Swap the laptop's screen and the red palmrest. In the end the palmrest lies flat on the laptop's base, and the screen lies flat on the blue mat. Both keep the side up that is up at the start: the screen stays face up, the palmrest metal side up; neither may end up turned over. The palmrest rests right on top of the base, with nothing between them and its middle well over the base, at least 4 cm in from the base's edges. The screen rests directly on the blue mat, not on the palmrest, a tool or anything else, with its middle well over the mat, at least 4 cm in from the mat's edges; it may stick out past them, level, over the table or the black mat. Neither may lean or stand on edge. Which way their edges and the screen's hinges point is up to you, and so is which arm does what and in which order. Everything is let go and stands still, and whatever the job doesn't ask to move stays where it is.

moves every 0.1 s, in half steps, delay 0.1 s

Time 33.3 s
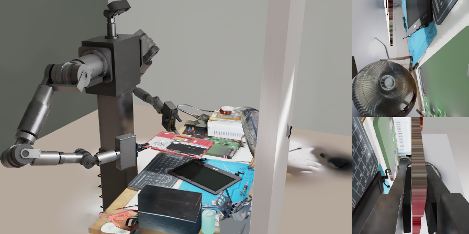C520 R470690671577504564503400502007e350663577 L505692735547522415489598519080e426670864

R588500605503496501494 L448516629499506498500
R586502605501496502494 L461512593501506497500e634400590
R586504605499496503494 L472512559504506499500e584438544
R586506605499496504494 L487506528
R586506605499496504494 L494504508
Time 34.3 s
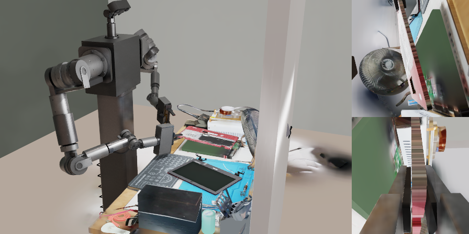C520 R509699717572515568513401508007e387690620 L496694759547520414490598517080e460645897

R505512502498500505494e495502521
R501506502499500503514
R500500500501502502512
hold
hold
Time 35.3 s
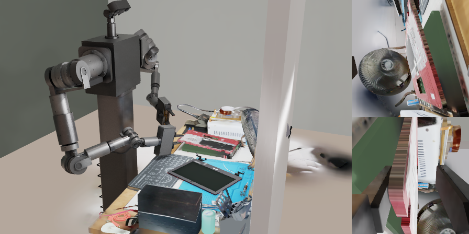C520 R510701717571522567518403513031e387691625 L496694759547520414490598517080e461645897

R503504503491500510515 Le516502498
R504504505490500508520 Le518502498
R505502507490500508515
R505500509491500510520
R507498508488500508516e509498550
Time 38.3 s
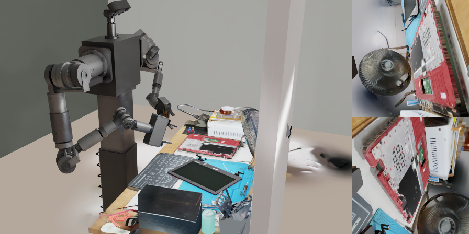C520 R498692707566544561531410531080e378690636 L496694759547520414490598517080e468645897

hold
hold
hold
hold
hold
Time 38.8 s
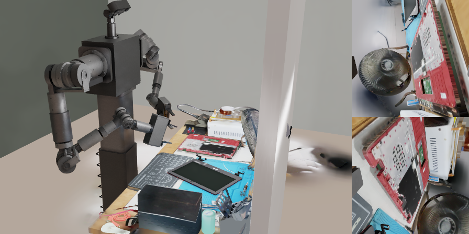C520 R498692707566544561531410531080e378690636 L496694759547520414490598517080e468645897

done
